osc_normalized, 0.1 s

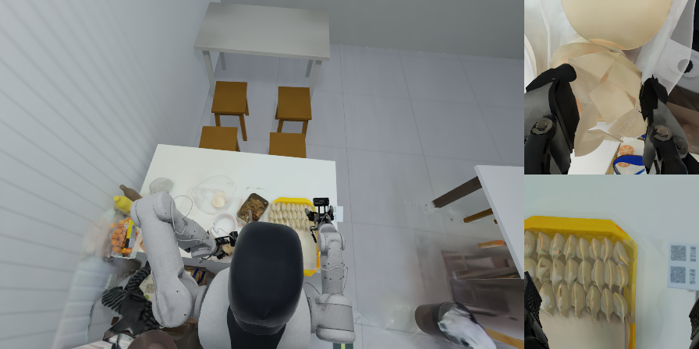R 461 -258 217, 81 9 -58, 13 -99 3, 120. L 234 190 83, 12 -32 -94, -94 -34 0, 44. Camera 30 -1 1364, 46 3 -89, 10 -99 2

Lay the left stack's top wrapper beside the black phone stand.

[0.000, 0.000, 0.000, 0.000, 0.000, 0.000, -1.00, 0.015, 0.005, 0.019, 0.000, 0.000, 0.000, 0.30]
